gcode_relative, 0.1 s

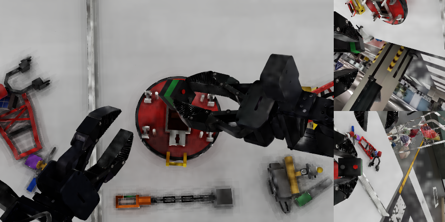R 443 -42 235, 40 80 -45, 84 -52 -18, 34. L 399 72 256, 77 -58 -26, 47 26 84, 50. Camera 203 11 1071, 25 -2 -97, -8 -100 0

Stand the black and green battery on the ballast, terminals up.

T1 G91 G1 X-0.4 Y1.9 Z-9.8 A-5.2 B1.0 C2.7 S0.0
T2 G91 G1 X2.8 Y6.9 Z-1.1 A0.5 B-0.1 C0.2 S50.9
